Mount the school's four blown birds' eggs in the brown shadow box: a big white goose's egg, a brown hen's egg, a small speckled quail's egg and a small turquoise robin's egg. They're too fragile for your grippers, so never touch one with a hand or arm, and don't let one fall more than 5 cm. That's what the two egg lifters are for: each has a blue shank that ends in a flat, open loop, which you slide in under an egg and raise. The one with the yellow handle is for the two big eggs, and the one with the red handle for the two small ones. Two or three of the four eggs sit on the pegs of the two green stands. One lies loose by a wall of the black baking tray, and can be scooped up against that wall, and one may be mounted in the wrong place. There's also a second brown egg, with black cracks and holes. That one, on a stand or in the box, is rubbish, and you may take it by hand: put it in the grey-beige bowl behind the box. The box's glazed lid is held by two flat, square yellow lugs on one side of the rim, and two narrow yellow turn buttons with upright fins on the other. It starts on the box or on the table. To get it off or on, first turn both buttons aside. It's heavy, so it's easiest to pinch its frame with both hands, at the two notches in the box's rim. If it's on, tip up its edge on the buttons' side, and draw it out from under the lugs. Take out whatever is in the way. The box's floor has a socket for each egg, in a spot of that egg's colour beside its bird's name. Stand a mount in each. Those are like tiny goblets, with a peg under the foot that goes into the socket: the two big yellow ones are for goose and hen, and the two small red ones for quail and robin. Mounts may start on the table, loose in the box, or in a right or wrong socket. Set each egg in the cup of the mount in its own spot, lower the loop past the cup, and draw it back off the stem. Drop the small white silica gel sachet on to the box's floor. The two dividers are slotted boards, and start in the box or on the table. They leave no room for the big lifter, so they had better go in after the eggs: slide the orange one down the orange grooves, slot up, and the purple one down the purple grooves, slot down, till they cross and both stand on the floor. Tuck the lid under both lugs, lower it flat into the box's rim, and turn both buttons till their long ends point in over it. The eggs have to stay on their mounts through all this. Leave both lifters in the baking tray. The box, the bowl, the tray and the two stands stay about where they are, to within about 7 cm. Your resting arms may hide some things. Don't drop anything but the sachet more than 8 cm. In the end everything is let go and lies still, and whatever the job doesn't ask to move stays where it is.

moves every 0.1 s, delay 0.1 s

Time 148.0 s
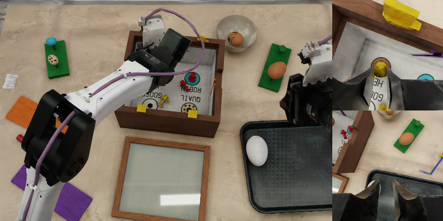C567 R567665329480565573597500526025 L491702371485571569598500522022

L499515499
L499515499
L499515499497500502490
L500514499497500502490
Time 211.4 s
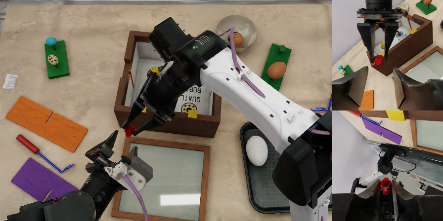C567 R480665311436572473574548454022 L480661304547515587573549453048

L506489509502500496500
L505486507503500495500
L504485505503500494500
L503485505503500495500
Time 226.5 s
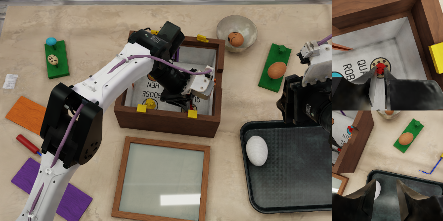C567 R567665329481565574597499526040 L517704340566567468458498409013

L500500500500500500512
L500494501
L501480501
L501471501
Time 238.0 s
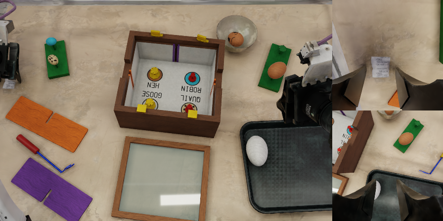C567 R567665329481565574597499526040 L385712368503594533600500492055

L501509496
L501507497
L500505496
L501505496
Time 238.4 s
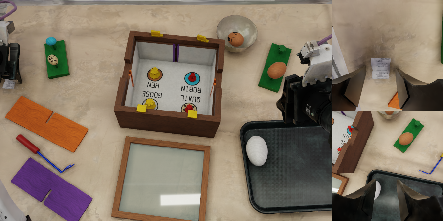C567 R567665329481565574597499526040 L385713368503595532600499492055

L501505496
L501505496
L501505496
L501505496
L500500500500500500500
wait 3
L500500500500500500472
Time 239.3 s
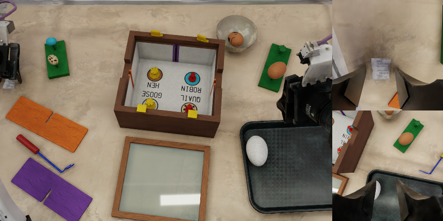C567 R567665329481565574597499526040 L385713368503595532600499492055

L500500500500500500472
L501500500500500500480
L501500500500500500494
L501500500500500500494
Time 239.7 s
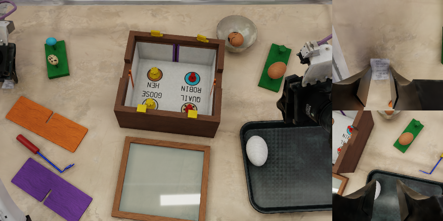C567 R567665329481565574597499526040 L385713369503595532600500492033

L500500500500500500494
L500500500500500500504
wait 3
L500490499
L500481499
L511471497500500498500
L522461496501500497500
L535460493501500496500
L545455492502501495500
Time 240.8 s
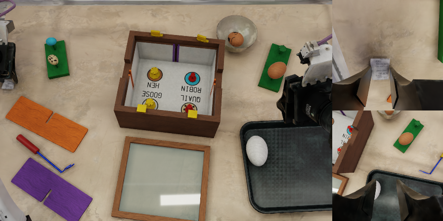C567 R567665329481565574597499526040 L387711367504596529600498492033

L550450492504501495500
L539456492504500496500
L537461490502499496500
L538466488501498495500
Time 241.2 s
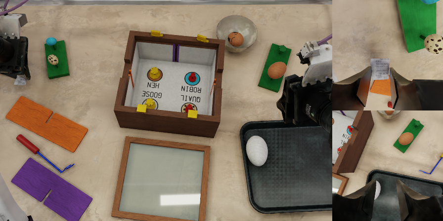C567 R567665329481565574597499526040 L399702366509595530599494490033

L544467485500498495500
L538469487501499495500
L539465488502499495500
L539464488503499495500
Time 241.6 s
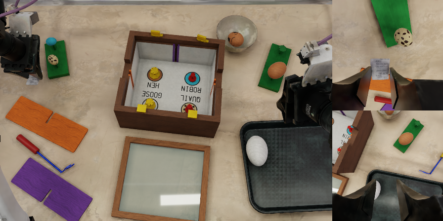C567 R567665329481565574597499526040 L410698364513595528599490490033

L543465485502498494500
L537468487502499495500
L539468487502499495500
L539469486502499495500
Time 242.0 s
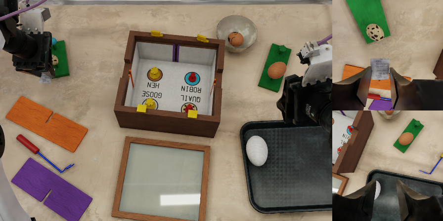C567 R567665329481565574597499526040 L421693362517595528598486489033

L544468484501499494500
L537471485502499495500
L538470485502499494500
L539471485502498494500
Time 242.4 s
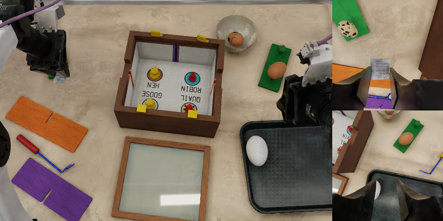C567 R567665329481565574597499526040 L432689360521594527598482489033

L544470484501498494500
L538473485501499495500
L539473484501499494500
L538472485502498494500
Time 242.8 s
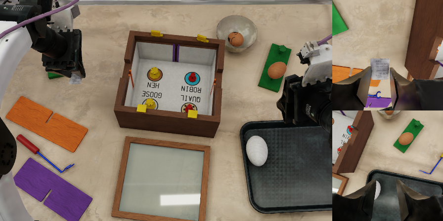C567 R567665329481565574597499526040 L443686357525593526597478489033

L542470485503498494500
L536471486503499494500
L538472486503499494500
L538474486502498493500
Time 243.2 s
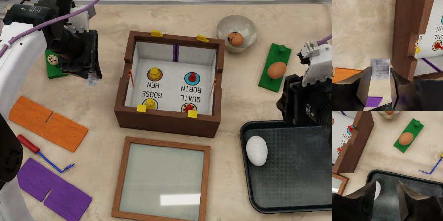C567 R567665329481565574597499526040 L455683355528592526596474488033

L543473486502498493500
L537473488503499494500
L538472489504499493500
L539470491505498493500
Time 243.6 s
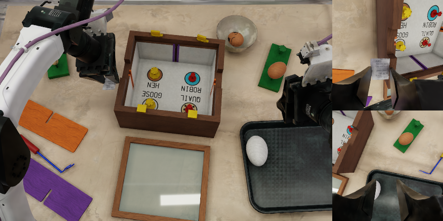C567 R567665329481565574597499526040 L466682351532592523595470489033

L544469491505498492500
L539469493506498493500
L540468496507498492500
L541469498507497491500
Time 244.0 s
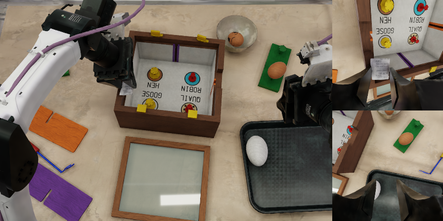C567 R567665329481565574597499526040 L477681347535592520594467489033

L546470497507498490500
L540472498507499491500
L542475498507499491500
L543477498506498491500
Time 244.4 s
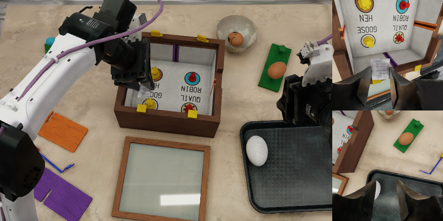C567 R567665329481565574597499526040 L488678344539590521592462489033

L548478498506498491500
L541480499505498492500
L542484500504498492500
L542488500503497493500
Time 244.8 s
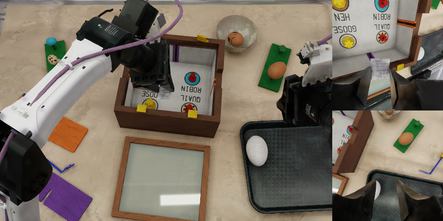C567 R567665329481565574597499526040 L500675341544587522590457488033

L545488499504498492500
L547490498504499492500
L543493499504498493500
L534499506505497494500
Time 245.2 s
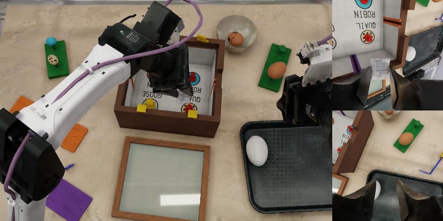C567 R567665329481565574597499526040 L512676339548585521588453488033

L525505509505497495500
L517507511506497496500
L511504510505497497500
L510506507505498498500
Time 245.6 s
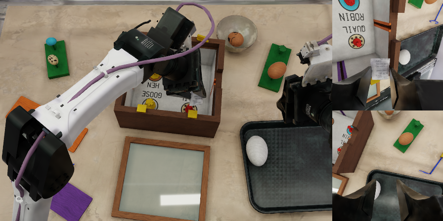C567 R567665329481565574597499526040 L519679339551583522586451489033

L510506505504498499500
L511507504504499499500
L509505503504499499500
L509505503504499499500
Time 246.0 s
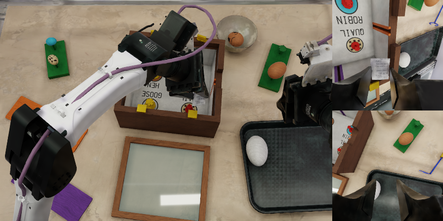C567 R567665329481565574597499526040 L520681340551583522586450489033

L508505503503498499500
L510504504504498499500
L509505503503498500500
L507503503503499500500
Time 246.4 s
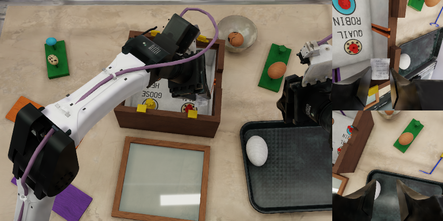C567 R567665329481565574597499526040 L522683340552583523586450489033

L505500503503499500500
L504497504504499499500
L504494504504498499500
L504493504504498499500
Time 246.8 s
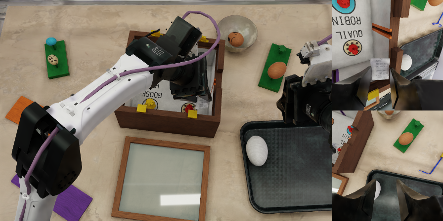C567 R567665329481565574597499526040 L523685340551583522586450489033

L504494503504499499500
L503495501503499499500
L501495501
L499495500
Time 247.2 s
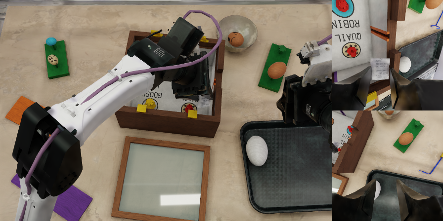C567 R567665329481565574597499526040 L524685341551583525586450489033

L499494500
L499493500
L499493500
L499494499
L499494499
L499494500
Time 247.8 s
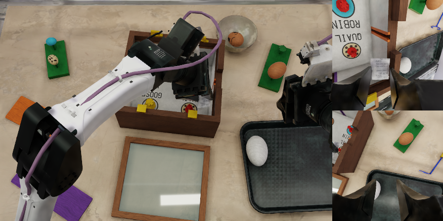C567 R567665329481565574597499526040 L524685341550583525586451489033

L500496500
hold
hold
hold
